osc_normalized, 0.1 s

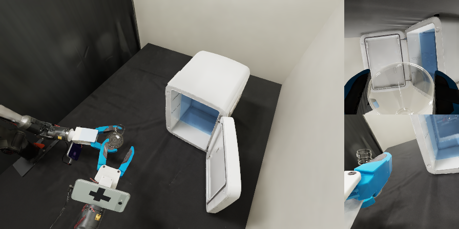R 307 -97 271, 85 52 -7, 45 -79 -40, 78. L 333 -2 154, 64 -75 -20, 77 63 11, 86. Camera 244 -437 874, 41 41 -82, 70 -71 0

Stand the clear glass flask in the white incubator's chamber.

[-0.010, 0.019, 0.000, 0.003, 0.006, 0.011, -0.15, -0.001, 0.000, -0.002, 0.000, 0.000, 0.000, 0.33]
